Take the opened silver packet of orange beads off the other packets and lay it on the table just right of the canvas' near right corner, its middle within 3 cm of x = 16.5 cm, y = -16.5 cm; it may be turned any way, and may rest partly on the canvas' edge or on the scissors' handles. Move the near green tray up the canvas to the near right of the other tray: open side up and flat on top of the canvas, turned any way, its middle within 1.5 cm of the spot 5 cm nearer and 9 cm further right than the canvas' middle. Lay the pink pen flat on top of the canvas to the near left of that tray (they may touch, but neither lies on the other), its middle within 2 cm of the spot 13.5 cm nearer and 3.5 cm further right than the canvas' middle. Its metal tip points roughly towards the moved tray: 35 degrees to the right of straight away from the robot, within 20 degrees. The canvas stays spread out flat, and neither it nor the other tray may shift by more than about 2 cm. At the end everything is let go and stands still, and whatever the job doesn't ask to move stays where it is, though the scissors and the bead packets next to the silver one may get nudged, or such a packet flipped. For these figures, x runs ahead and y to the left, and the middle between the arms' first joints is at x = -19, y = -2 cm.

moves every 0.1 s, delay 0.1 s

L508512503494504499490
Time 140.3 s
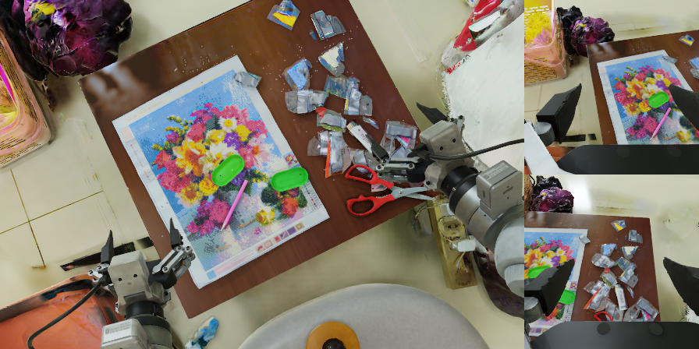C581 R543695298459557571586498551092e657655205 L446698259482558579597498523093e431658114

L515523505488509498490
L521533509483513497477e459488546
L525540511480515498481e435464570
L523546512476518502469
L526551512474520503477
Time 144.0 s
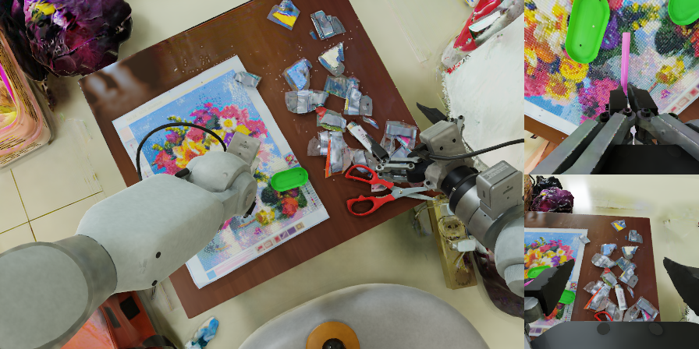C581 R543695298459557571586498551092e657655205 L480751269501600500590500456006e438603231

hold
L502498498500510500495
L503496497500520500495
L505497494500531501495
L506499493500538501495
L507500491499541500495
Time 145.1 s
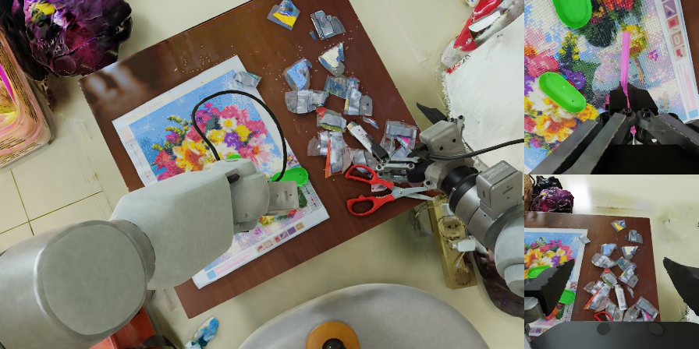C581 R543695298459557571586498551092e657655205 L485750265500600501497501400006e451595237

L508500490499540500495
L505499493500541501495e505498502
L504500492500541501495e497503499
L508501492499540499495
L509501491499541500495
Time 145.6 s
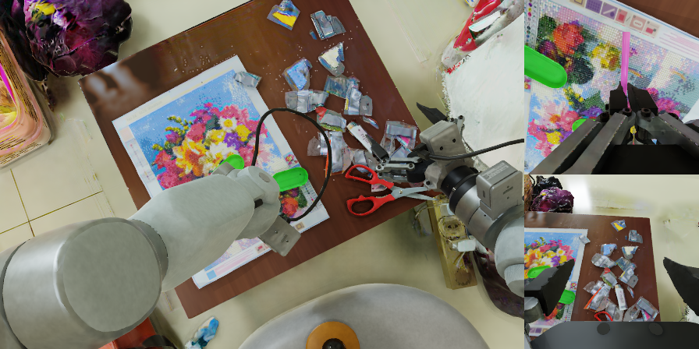C581 R543695298459557571586498551092e657655205 L489750262500600500429500430006e454593238

L506500494500541500495e498502500
L507500492500540500495e493505498
L508500492500540500495
L509505491499534499495
L506510493499528500495e495514500
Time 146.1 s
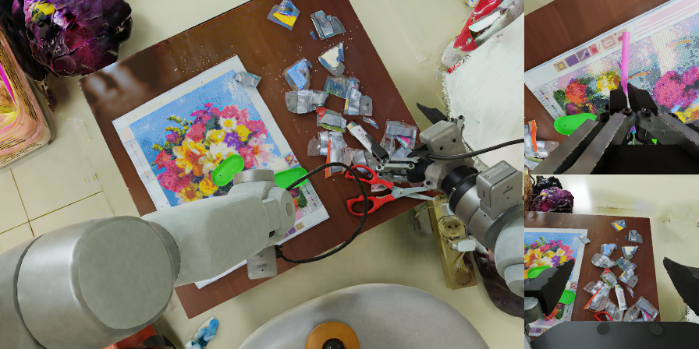C581 R543695298459557571586498551092e657655205 L492750258500600500400500498006e456594239

L503515494499518500495e488522498
L505516496500510499495
L502514500500504500495
L500512500e484523494
L500509502e477524491
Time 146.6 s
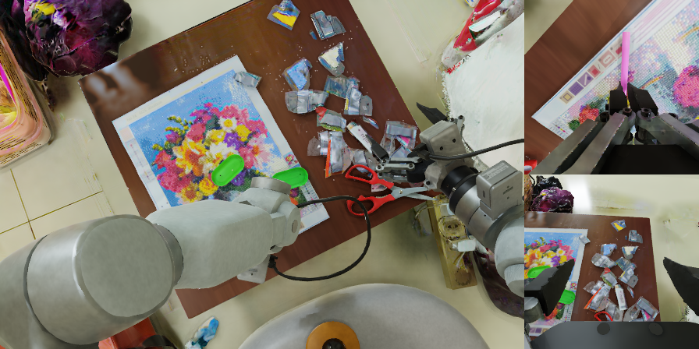C581 R543695298459557571586498551092e657655205 L494756256499600499403499524006e454601239

L501507500
L502502503501500499515
L499500504501500500515e483513491
L499500504500499500512e483512491
L501501501500499499505
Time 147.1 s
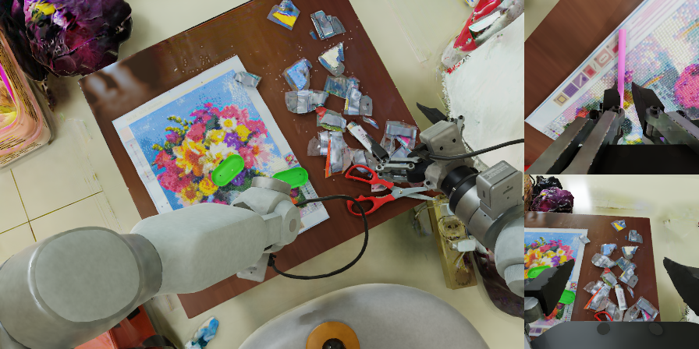C581 R543695298459557571586498551092e657655205 L493758256499600499403499524017e446609236

hold
hold
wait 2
R493510497496493497495 L499492503
R486520494492486494495 L498484505
R482529494489481490490e502480548 L487479500500500500513e474494484
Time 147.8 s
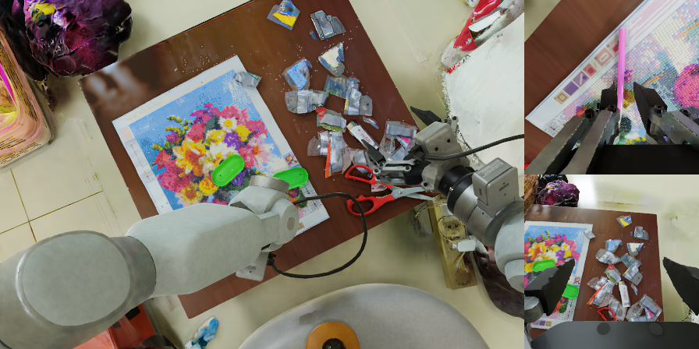C581 R541698296455562565582499558090e656653209 L493757257500600499403500523019e443609234

R479535492488477488492e498472565 L476480491500500500513e463494476
R477539494489473484486 L464481482499499499531
R475545492488471481490 L460478479500500499524
R474551491489467476485e443423619 L451475477500500500539
R474560490489461470489e410410627 L451473473499500500528
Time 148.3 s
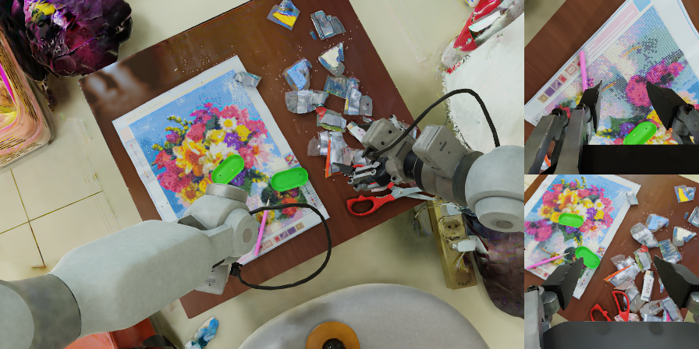C581 R527714289449580531553501585074e650639241 L476746252500600500403500523053e427601222

R476568492491456464484e373399629 L452473476500500501534
R483573499496452458489e340395618 L454474477500500500522
R494572512503452456491e323400594 L463479480499500500513
R503565527509455456500e317414561 L469483485e492475477
R506548538513465465500e345440526 L485490492e502480494
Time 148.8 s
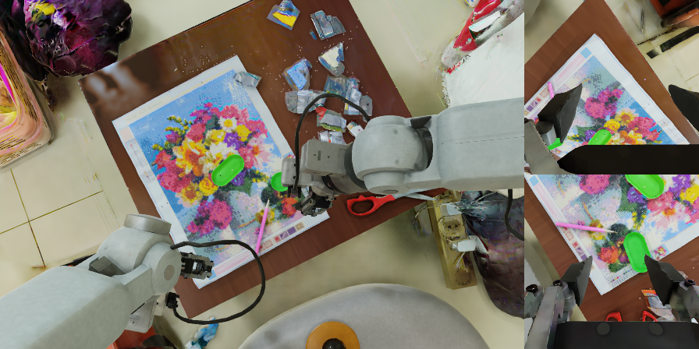C581 R508738273472596494500507600056e611620277 L454734241500600499403500523091e414588204

R496530533512476477500e389472499 L493496498
R496515514505490490500
R499505505501498497500
R503502504
hold
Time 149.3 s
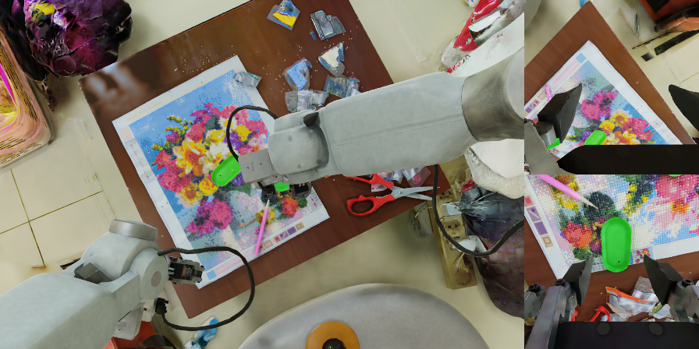C581 R508749281500600500472500596055e569607283 L451732240500600499403500523092e414583202

hold
hold
R501515497
R501527495
R502523495
R501514499e486500497
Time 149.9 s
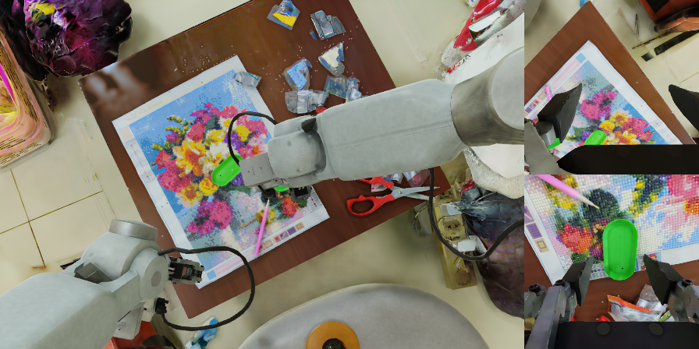C581 R508756280501600500472501596055e568611282 L451732240499600499403500523092e414583202

R499511503e484497497
R500505505
R500501505
R499499506501501501460
R499498507501501501460e493492499
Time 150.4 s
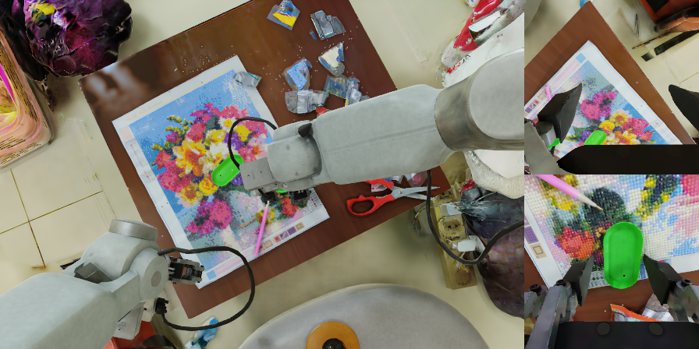C581 R508759279501600500472501596050e563611282 L451732240499600499403500523092e414583202

R500499504501500500460e492492498
R501499502501499499462
R499494503500500500462
R499489504500500500462
R500480502
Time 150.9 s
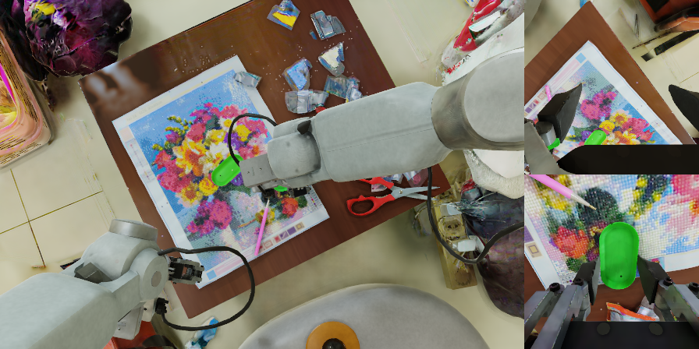C581 R508757281500600500472500596039e562609281 L451732240499600499403500523092e414583202

R501475499
R499483498
R499494499e498492499
Re496496499
R499499502
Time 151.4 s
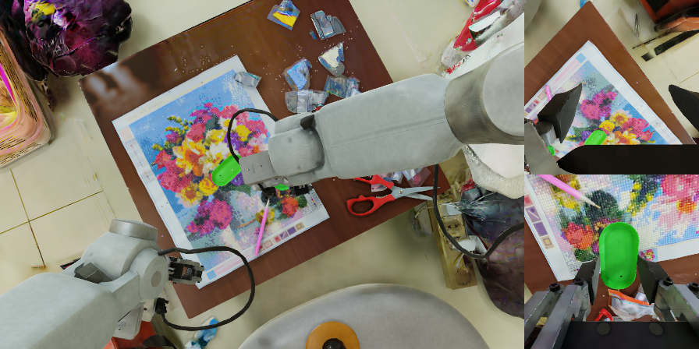C581 R508751280501600500473500596039e563603281 L451732240499600499403500523092e414583202

R499499502
R499498501
R499499501
hold
hold
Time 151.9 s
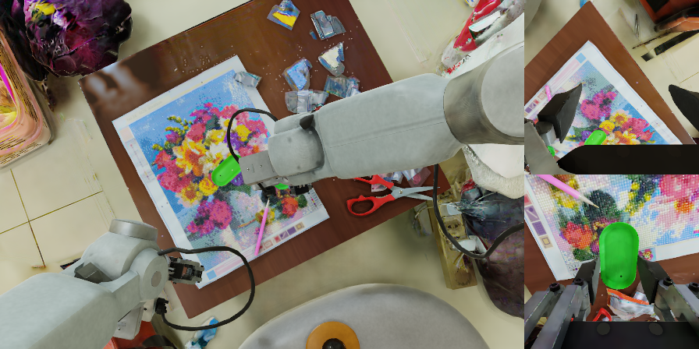C581 R508751281500600500472500596039e562603281 L451732240499600499403500523092e414583202

hold
R494498502
R489496503
R482503504500499500490
R478511505
R482517503
R486518502500499500490
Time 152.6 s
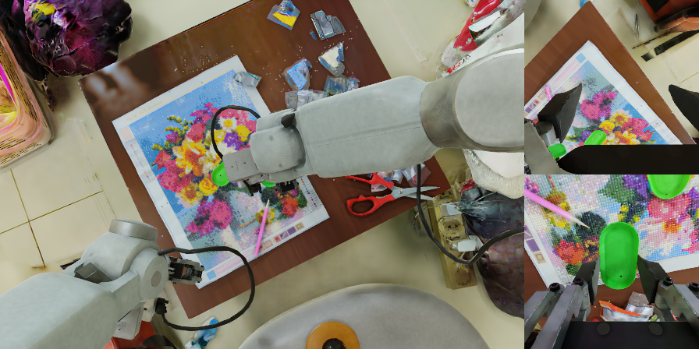C581 R501753282500600500471500596039e557605280 L451732240499600499403500523092e414583202

R494515501
R499513500
R501507502500500500514
R499502502500500500513
R500500502500500500511
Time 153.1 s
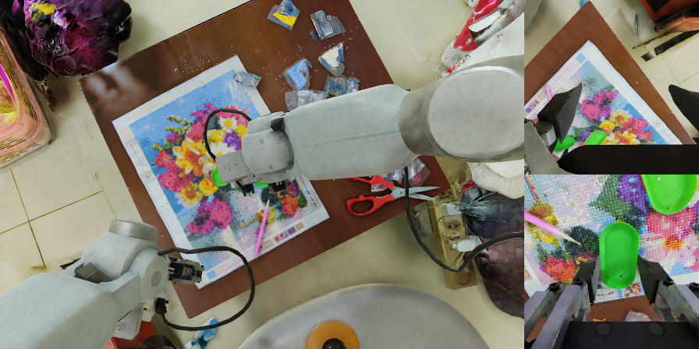C581 R498758283500600500471500596043e554611279 L451732240499600499403500523092e414583202

R500500500500500500505
hold
hold
hold
R500493502
R498485505
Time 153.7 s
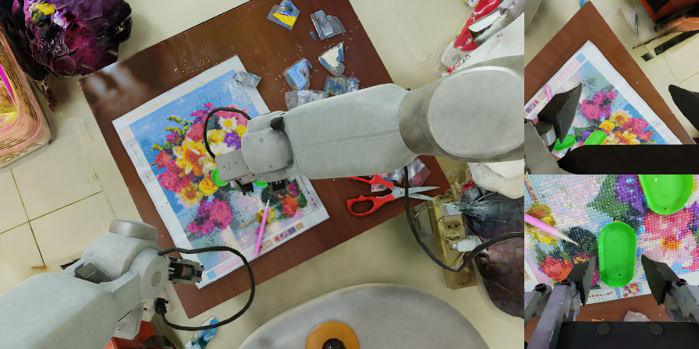C581 R498758283500600500471500596050e554609279 L451732240499600499403500523092e414583202

R512481509500487500500
R527482509501474500500
R548488510501463499511
R556492509500455499511e533478508
R562496510500453498515e540485509
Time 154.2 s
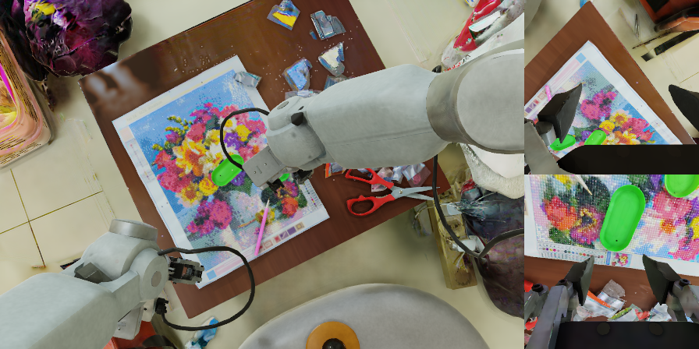C581 R509750288498600502432497573056e558598279 L451732240499600499403500523092e414583202

R559498508499453500509
R550498505499460500506
R543499507500469499500e525492503
R523500504500484499500e520500503
R507500499
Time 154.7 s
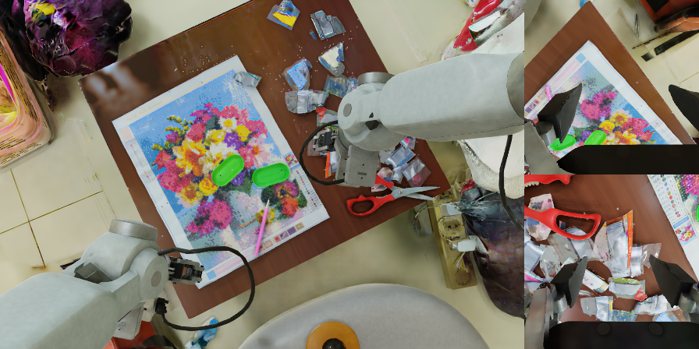C581 R534749293498600501401498511067e571592282 L451732240499600499403500523092e414583202

R498500497
R500501498
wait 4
R500515498500499500500
R500527497
R501524497500499500500e506525504
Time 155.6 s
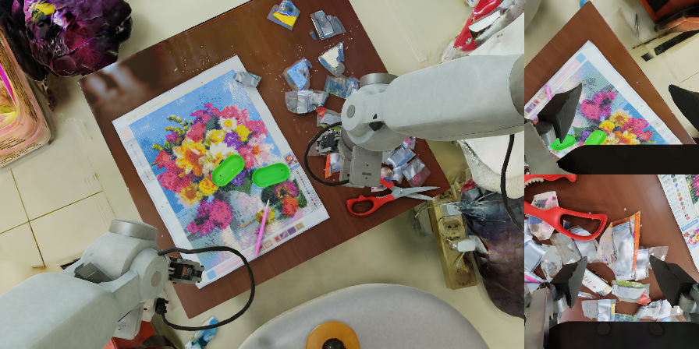C581 R534753292498600500400498509067e573594282 L451732240499600499403500523092e414583202

R501515502e512519503
R499511503
R499506503
R500502502
R500501503500500500460e510506501
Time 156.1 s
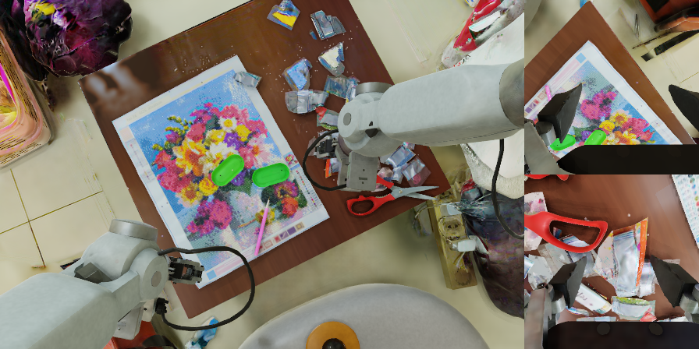C581 R534759291498600500400498507069e574602283 L451732240499600499403500523092e414583202

R500500504500500500460e512506502
R499500503500501501460
R500501501500501501460
R500496502500500500460
R499491503500500500460
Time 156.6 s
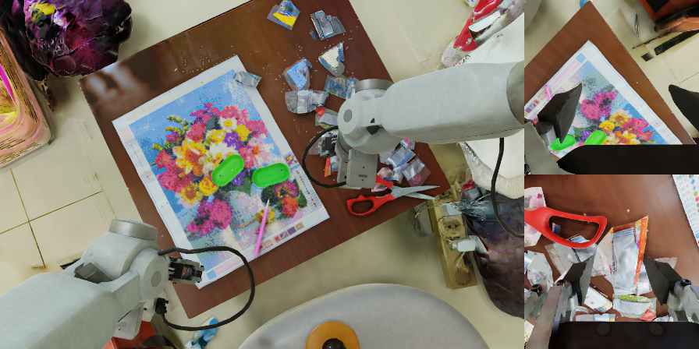C581 R534758292498600500400498507054e577602284 L451732240499600499403500523092e414583202

R500482502
R501475500
R501483499e513489500
R500494500e509498500
hold
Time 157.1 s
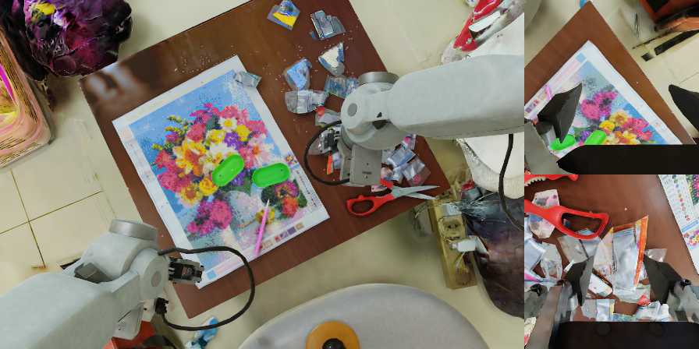C581 R534751292498600500400498507054e580597283 L451732240499600499403500523092e414583202

hold
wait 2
R499498495501511500490
R499496491501522500490
R498497482499533501490
R497499479499541501490
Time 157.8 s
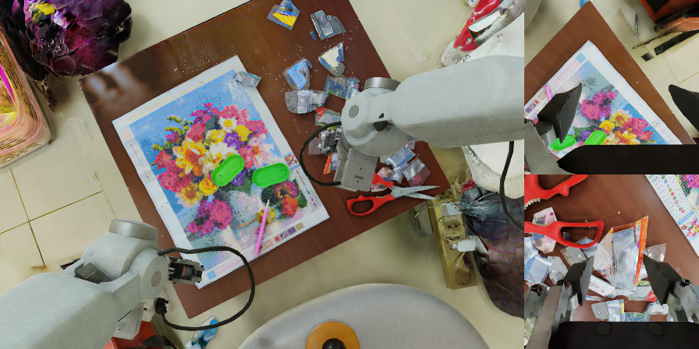C581 R534750290498600502405498531054e584599284 L451732240499600499403500523092e414583202

R497501476499544500490
R495500476499544501490
R495500476499544501490
R495500476500544501490
R495506478500537501490
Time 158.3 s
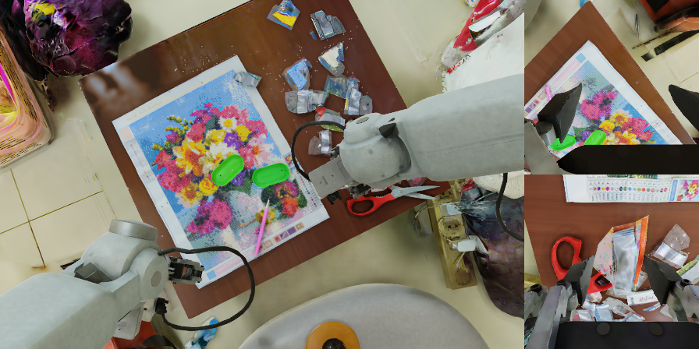C581 R532750279499600501458498591054e595609283 L451732240499600499403500523092e414583202

R500510486501533499490
R504515491501522498490e485505501
R502517492501511499490e485506501
R500514499501505500490
R502513501
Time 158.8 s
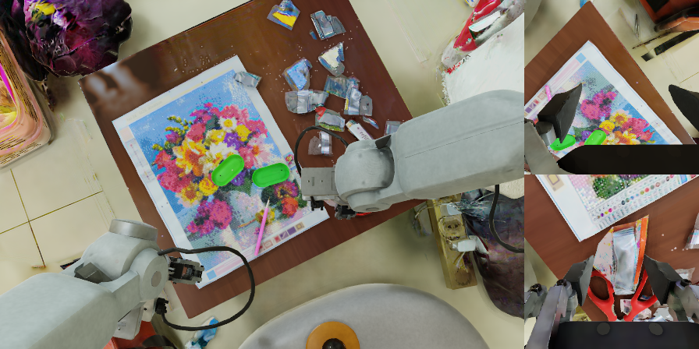C581 R531756272500600502498498600054e589610284 L451732240499600499403500523092e414583202

R501507504500500499514e481492501
R501503503500500499513e476485501
R502500504501499499511
R502499505
R500499503
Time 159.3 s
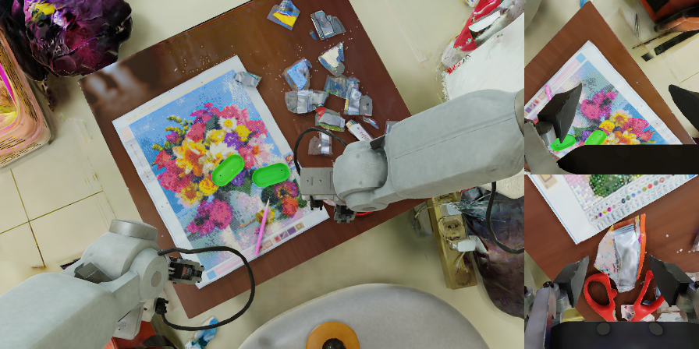C581 R532758273501600502499498600065e583609284 L451732240499600499403500523092e414583202

R499499503
R499499503
R500500502
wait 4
R498492503
R497484506
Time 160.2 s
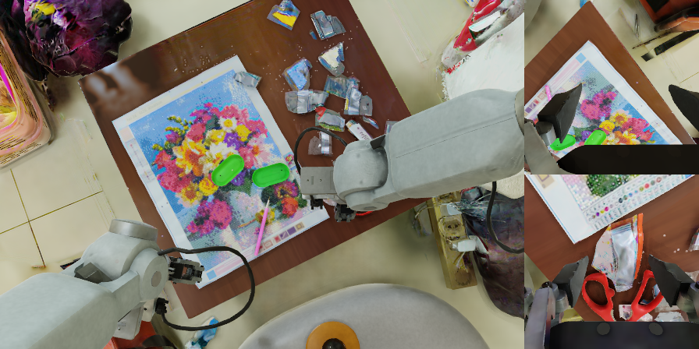C581 R532758274501600502499498600066e583607284 L451732240499600499403500523092e414583202

R503478503499500500510e495471499
R510477498499501500510e495466498
R516473497500500500521
R518469496500499500516
R517471496499500500514e505463493
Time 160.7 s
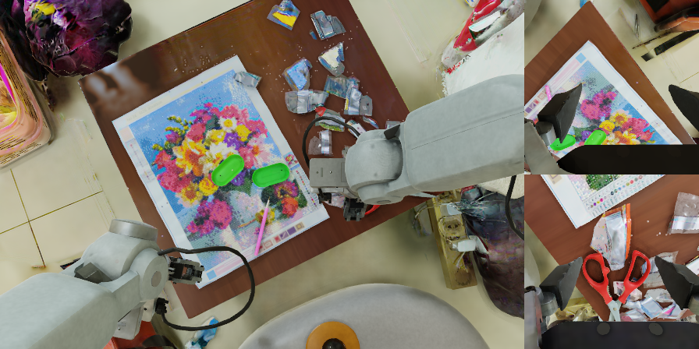C581 R535746275500600503499497600081e583595283 L451732240499600499403500523092e414583202

R514475495499500500507e497464492
R509486497
R504496496
R502500496
R501500497
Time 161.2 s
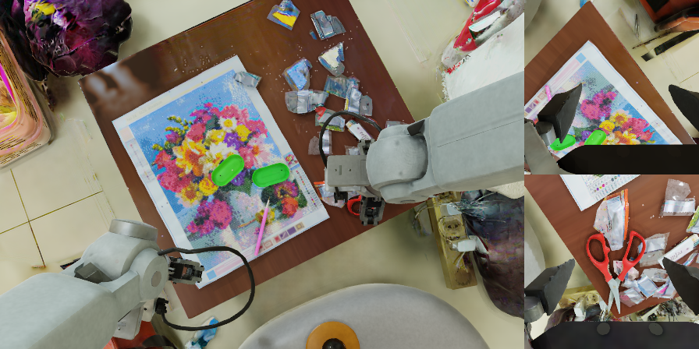C581 R539738275500600503499497600091e584584281 L451732240499600499403500523092e414583202

hold
hold
hold
hold
hold
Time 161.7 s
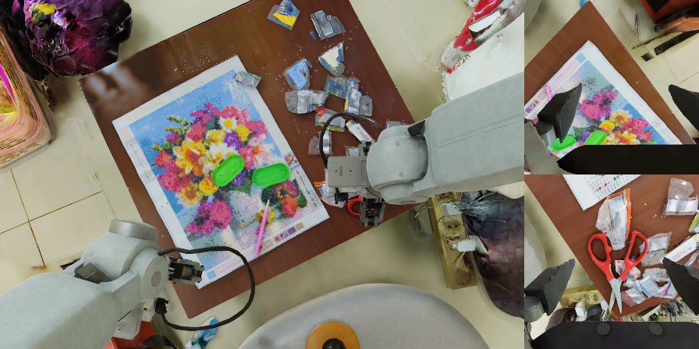C581 R539738274500600502499498600091e584584281 L451732240499600499403500523092e414583202

hold
hold
hold
hold
hold
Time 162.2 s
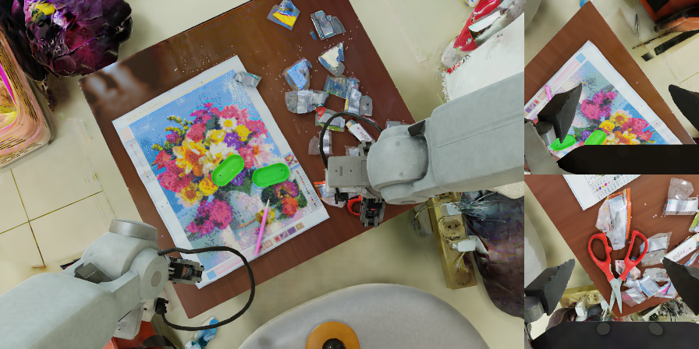C581 R540738274500600502499498600091e585584281 L451732240499600499403500523092e414583202

hold
hold
hold
hold
hold
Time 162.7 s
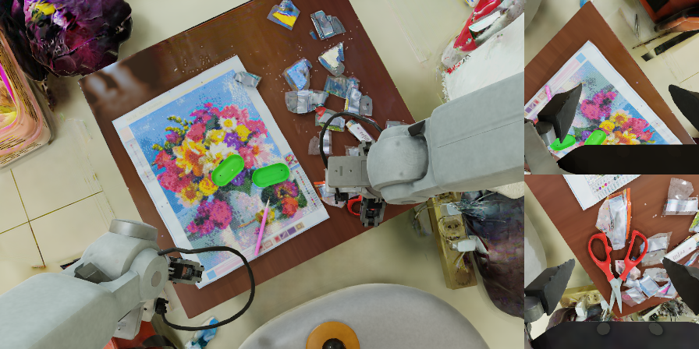C581 R540738274500600502499498600091e585584281 L451732240499600499403500523092e414583202

done
